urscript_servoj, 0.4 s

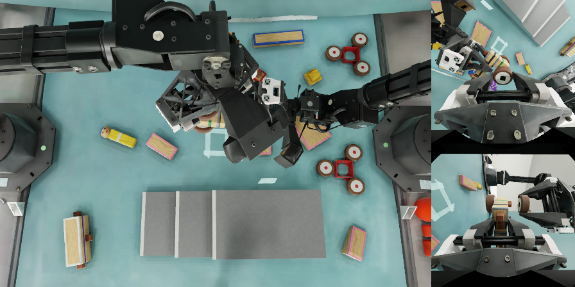R joints -12 18 53 -8 -72 -88, 70 -15 136, 8 100 3, -2 -3 100, 29. L joints 4 20 -21 2 95 57, 37 20 202, 3 7 -100, -60 80 4, 51. Camera -131 8 668, 21 -1 -98, 0 -100 1
servoj([-0.2034, 0.3094, 0.9191, -0.1382, -1.2614, -1.5438]) # right
rq_move(143) # right
servoj([0.0687, 0.3512, -0.3687, 0.0296, 1.6495, 0.9953]) # left
rq_move(60) # left

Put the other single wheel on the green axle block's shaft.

servoj([-0.1977, 0.3175, 0.9309, -0.1309, -1.2599, -1.5231]) # right
rq_move(255) # right
servoj([0.0683, 0.3543, -0.3068, 0.0245, 1.5914, 0.9918]) # left
rq_move(217) # left
